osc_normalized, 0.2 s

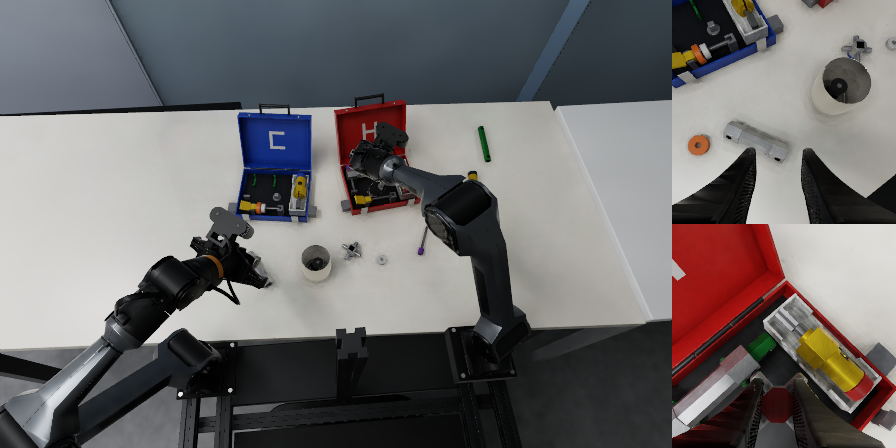R 441 -134 72, 42 -31 -85, -59 -81 0, 20. L 175 182 175, 44 -35 -83, -57 -82 4, 30. Camera -153 26 922, 47 -3 -88, -5 -100 0

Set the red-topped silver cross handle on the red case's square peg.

[-0.002, 0.001, -0.002, 0.000, 0.000, 0.000, 0.88, 0.000, 0.000, 0.000, 0.000, 0.000, 0.000, 0.40]
